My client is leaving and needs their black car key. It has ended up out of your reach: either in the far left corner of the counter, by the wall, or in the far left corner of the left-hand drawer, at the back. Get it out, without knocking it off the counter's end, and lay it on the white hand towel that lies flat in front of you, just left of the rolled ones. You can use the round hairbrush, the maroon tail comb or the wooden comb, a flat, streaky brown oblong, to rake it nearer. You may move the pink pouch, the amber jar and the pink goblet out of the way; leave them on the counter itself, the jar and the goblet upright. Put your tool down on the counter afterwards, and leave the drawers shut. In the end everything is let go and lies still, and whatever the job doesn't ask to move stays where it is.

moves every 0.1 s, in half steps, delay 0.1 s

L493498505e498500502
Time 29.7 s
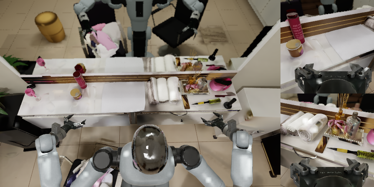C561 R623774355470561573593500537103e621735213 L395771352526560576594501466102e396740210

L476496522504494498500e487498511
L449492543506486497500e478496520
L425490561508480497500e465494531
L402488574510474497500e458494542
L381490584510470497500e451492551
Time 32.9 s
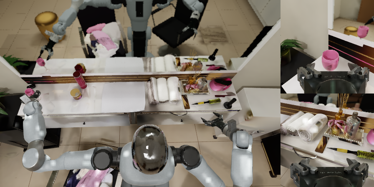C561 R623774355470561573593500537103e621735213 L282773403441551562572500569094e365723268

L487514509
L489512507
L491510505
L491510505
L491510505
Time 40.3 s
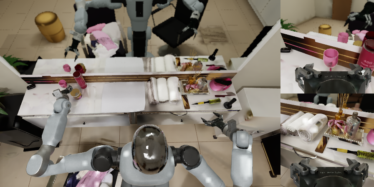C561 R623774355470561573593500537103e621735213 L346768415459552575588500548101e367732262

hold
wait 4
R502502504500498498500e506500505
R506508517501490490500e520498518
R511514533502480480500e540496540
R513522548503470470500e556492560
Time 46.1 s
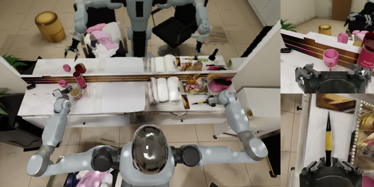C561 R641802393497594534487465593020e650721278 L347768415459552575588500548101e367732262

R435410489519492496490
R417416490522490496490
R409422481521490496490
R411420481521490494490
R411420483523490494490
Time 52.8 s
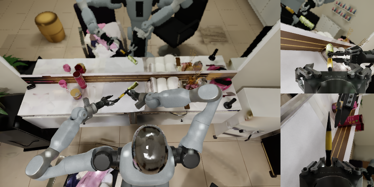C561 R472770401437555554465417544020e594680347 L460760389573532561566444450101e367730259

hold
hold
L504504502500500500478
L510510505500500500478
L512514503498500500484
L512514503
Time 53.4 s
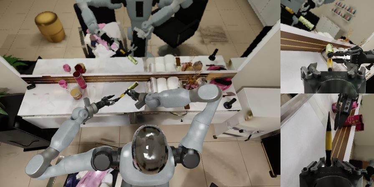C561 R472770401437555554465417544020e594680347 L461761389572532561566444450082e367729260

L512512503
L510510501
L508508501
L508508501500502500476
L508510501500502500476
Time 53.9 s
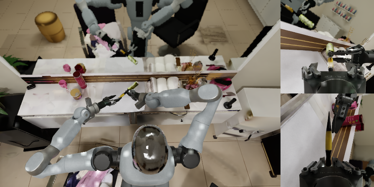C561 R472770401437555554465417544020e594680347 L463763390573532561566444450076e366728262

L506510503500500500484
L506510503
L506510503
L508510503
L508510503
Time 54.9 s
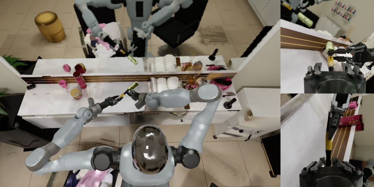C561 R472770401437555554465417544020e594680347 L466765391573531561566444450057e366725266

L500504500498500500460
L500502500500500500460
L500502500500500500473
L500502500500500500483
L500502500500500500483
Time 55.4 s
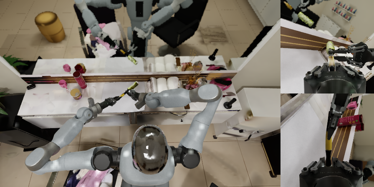C561 R472770401437555554465417544020e594680347 L466766392573532561566444450017e366725267

L500502500500500500483
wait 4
R500500500500500498538
R500500500500500498538
R500498500500500500531
R500498500500500500512
hold
hold
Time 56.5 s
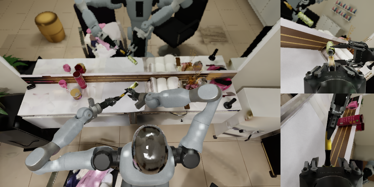C561 R472770401437556554464417544056e595679346 L466766391573532561566444451017e366725267

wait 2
R524478480500500500510
R548456463500500500510
R561444458500500500515
R564446462498498498510
R569448475496500496512e561456418
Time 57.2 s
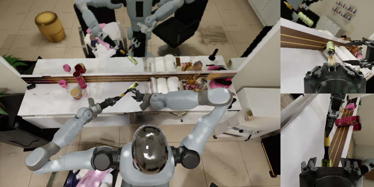C561 R483760393437557553463418544072e606673335 L466766392573532561566444451017e366725267

R574446485498500496508e559464414
R575444490498500496511
R577446492496502496508
R575444494496502496511
R575444494498500496507
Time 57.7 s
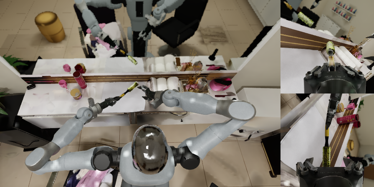C561 R500749390440562551460422548086e620668317 L466766392573532561566444451017e366725267

R544464500
R516486506
hold
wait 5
L465476486499488490490
L430452473498474480490
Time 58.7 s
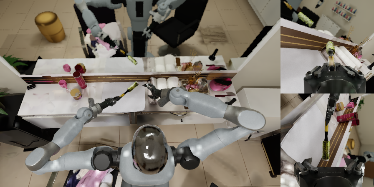C561 R507743389441562551459422548091e626669308 L465765391572531562566443452017e367727264

L417444467498470478490
L423440464498472478490
L421442466498470476490
L421446466498470478490
L421446466498470478490e558506407
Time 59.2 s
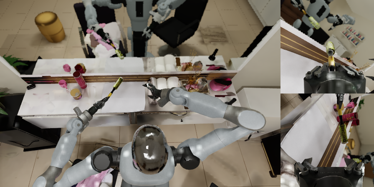C561 R507743389441562551459422548091e626669308 L442751384558519579563428471017e378740233

L419444466498470478490e557492415
L417448465498470478490
L419446464498472478490
L456470477499484488490e532486461
L491492493e505482488
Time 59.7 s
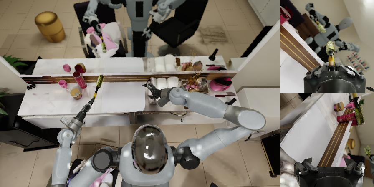C561 R507743389441562551459422548091e626669308 L420737376538511592552416488017e392741214

L504502498
hold
hold
L494500503e498502502
L473500511502494502490e497512506
L442500520502488502490e497526512
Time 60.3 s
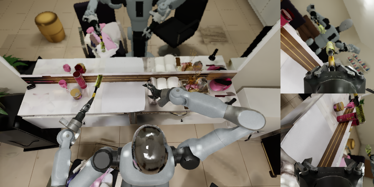C561 R507743389441562551459422548091e626669308 L418736376537510592553416488017e393740214

L412500531502482500490e496538520
L384500538504478498490e493548527
L359500542504472498490e492558535
L337502546502468496490e491564545
L322502546503466492490e490566557
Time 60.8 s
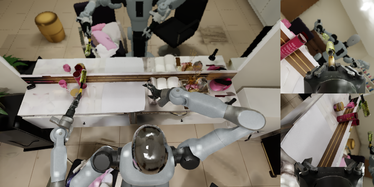C561 R507743389441562551459422548091e626669308 L391735385519508598554416496017e391751220

L309508543503462490490e489568565
L299512538501460488490e490566575
L298516534502462484490e489562585
L298522530500462482490e489554593
L302534526496462478490e488546599
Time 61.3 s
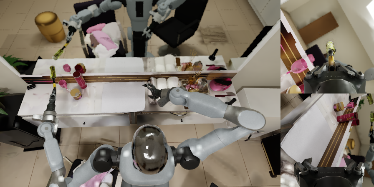C561 R507743389441562551459422548091e626669308 L341737395486505599545411511017e388768239

L315536521497464474490e488536603
L327544519497468472490e487524605
L339550518497470472490e487514605
L358556516495472469490e490504603
L378558516493476467490e490494601
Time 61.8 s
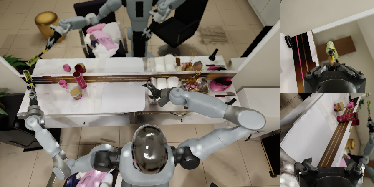C561 R507743389441562551459422548091e626669308 L296747400460515591518405524017e385775265

L398556516493480465490e488484595
L418556516493484467490e489478587
L434554515493486469490e490472577
L450550515495488469490e491470569
L462544514495490471490e492468559
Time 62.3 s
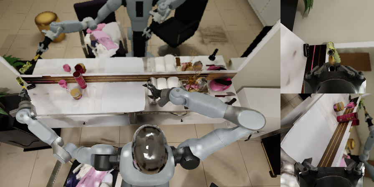C561 R507743389441562551459422548091e626669308 L273760404453533582486405530017e383770288

L475540513494494475490e493468552
L483532510496496479490e494470540
L491528509496498481490e495476530
L497522508495498487490e496480522
L500512504499500494490e499490512
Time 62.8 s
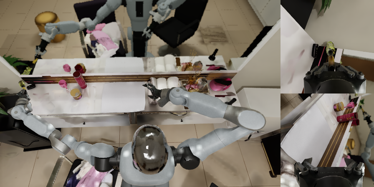C561 R507743389441562551459422548091e626669308 L267769406456544578467411532017e381764299

L500508502e499496506
hold
hold
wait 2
L497510506498500498490
L491520511
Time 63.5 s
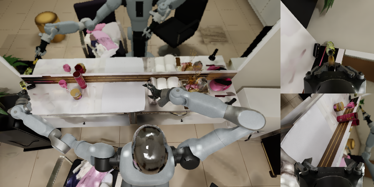C561 R507743389441562551459422548091e626669308 L267770407457546578465412532017e381762301

L491524511496500498490
L493530509494500495490
L493528511
L493524507
L502524502
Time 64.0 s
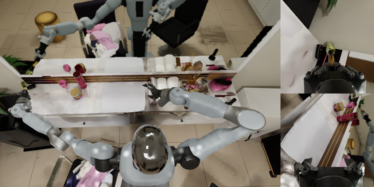C561 R507743389441562551459422548091e626669308 L265776410458548577463414534017e380759303

L506520501
L516516504e502518482
L524508504e504524478
L526504501
L530504503
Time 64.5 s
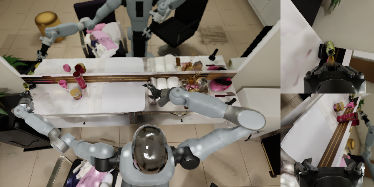C561 R507743389441562551459422548091e626669308 L267779410458548577463414534017e380761301

L530504503
L530504503
L520504502
L518504502
L520504500
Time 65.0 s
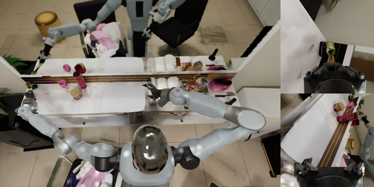C561 R507743389441562551459422548091e626669308 L273779410458548577463414534017e383767298

L520504500
L518504498
L516504498
L516504498498500498490
L514504497
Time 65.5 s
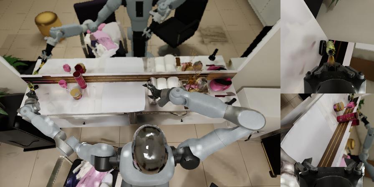C561 R507743389441562551459422548091e626669308 L277779410458548577463414534017e385771297

L511504495
L509504493498500498490
L509504493
L509504493
L509504493498500498490
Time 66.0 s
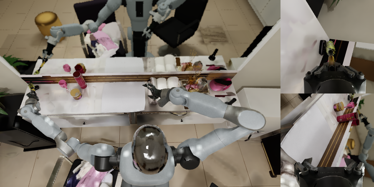C561 R507743389441562551459422548091e626669308 L279778408459549577462414535017e386772296

L507504493
L507504495496500498490
L507504493
L507504493
L505504490498500498490
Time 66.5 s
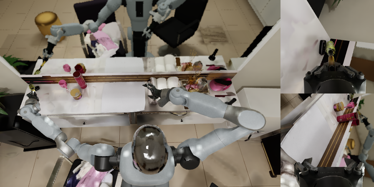C561 R507743389441562551459422548091e626669308 L280778406459551576462415536017e386772295

L507504493
L507504493498500496490
L507506495
L504506496
L502506498
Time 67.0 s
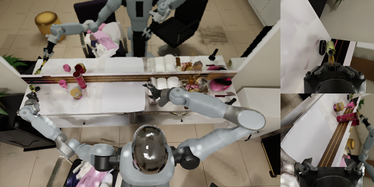C561 R507743389441562551459422548091e626669308 L281777405460552576460416537017e386773294

L502508500
L502508500
L502508500
L502506500
L502506500
L502506500
L502506500
L502506500
L502504500
L502504500
hold
L511502493
L520502486
L522500482
L520496482
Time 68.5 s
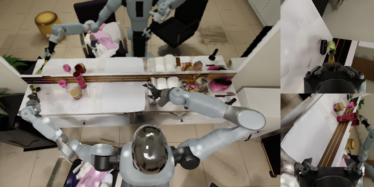C561 R507743389441562551459422548091e626669308 L285779403460552575460416537017e388776293

L520494480
L520494482
L520494482
L522492480
L520492482
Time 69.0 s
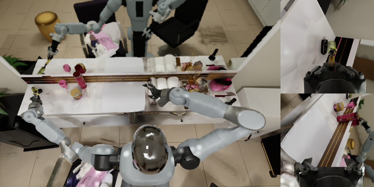C561 R507743389441562551459422548091e626669308 L290779399461553575459417537018e392781289

L518490482
L518490480
L518490480
L518490480500498502490
L518490478
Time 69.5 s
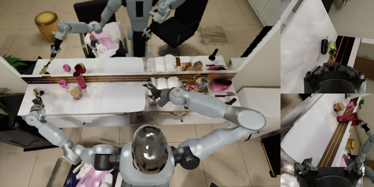C561 R507743389441562551459422548091e626669308 L295779394460553575459417538018e395785285

L516490480
L516490480
L516490478
L516490480
L516490480500500500490
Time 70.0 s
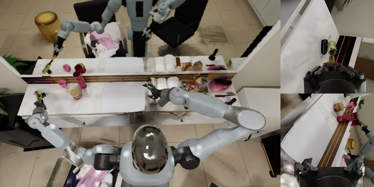C561 R507743389441562551459422548091e626669308 L300779389460554574459417538018e398788282

L518488478
L516490478
L516490480
L516490478
L514490477
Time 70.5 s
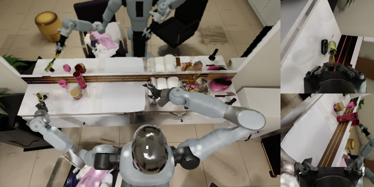C561 R507743389441562551459422548091e626669308 L305779384461554574459417539018e401791279

L514488477
L514486477
L514486479e501502472
L507486489e493496473
L496444498
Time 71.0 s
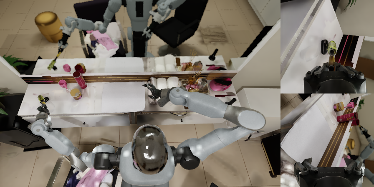C561 R507743389441562551459422548091e626669308 L309779379461555574458418538018e403792275

L492400503
L493414505
L496458504e482486494
L498488502e491494491
L496484502
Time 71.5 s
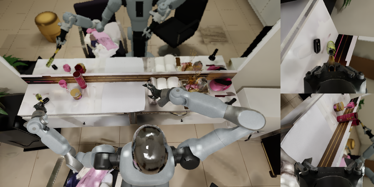C561 R507743389441562551459422548091e626669308 L309769379461555574458418539017e398788275

L498482502
L496482502
L496484502
L498490500
L500494500
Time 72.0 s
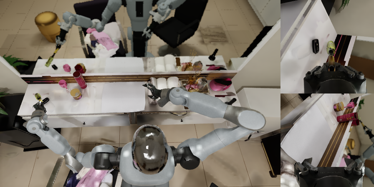C561 R507743389441562551459422548091e626669308 L308767379460554574459417538017e397788274

hold
hold
hold
L492502497498498504490e495496493
L475508489489494513490e486488476
L456518481477492528490e475476453
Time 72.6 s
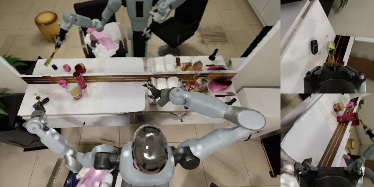C561 R507743389441562551459422548091e626669308 L307766378458554573461417539017e396786272

L442518478467492545490e467464432
L440518480460494558490e460450420
L450510495457502568490e456434415
L474506515454514576490e454420419
L506514537450526579490e453408429
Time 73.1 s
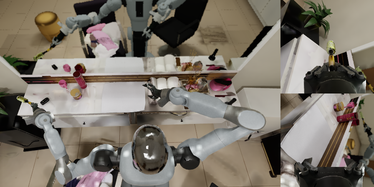C561 R507743389441562551459422548092e626669308 L293765375429543555502422563017e387774256

L546536559448540575490e456402443
L583562571449552569490e460402460
L610592565452556559490e466408474
L624616549455558548490e471418487
L620618528460552536490e476432496
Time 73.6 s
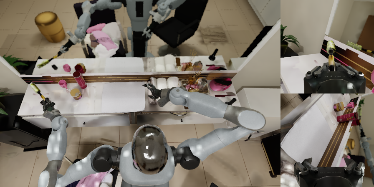C561 R507743389441562551459422548092e626669308 L318780395438523575573482566017e376750244

L596602508470540523490e484450502
L562566500483526512490e492472501
L521528496493508505490e498490500
L500506498
hold
